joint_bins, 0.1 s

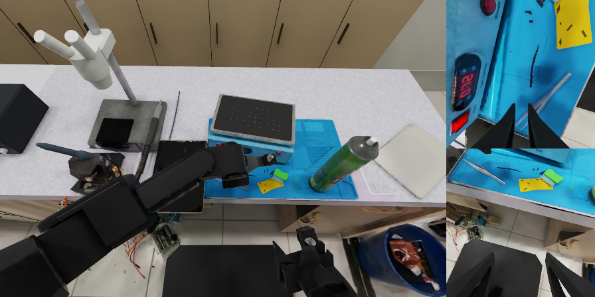R joints 37 27 40 -122 -1 -33 32, 261 -131 69, 68 17 -71, 25 -97 1, 60. L joints 24 -13 -58 94 12 -24 -81, 454 -11 55, 29 -10 -95, -95 -16 -28, 15. Torso joints 20. Base. Camera 218 24 587, 50 0 -86, 0 -100 0

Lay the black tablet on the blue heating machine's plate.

128 128 128 128 128 128 128 154 116 118 117 144 95 140 131 57 128 128 128 128
